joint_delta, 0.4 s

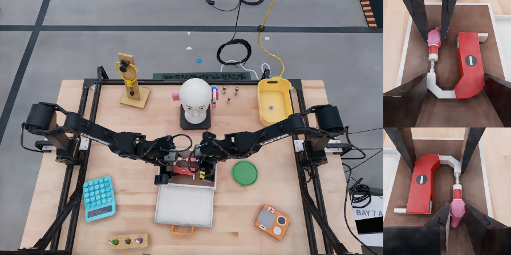R joints 4 105 54 0 5 6, -13 -18 58, 5 64 -77, 100 -7 1, 18. L joints -4 99 46 3 0 -1, -35 51 59, -5 -64 -77, -100 7 1, 64. Camera -308 -17 1031, 40 2 -91, 1 -100 -1

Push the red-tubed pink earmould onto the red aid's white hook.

R498513522492497500482 L500500500500500500459
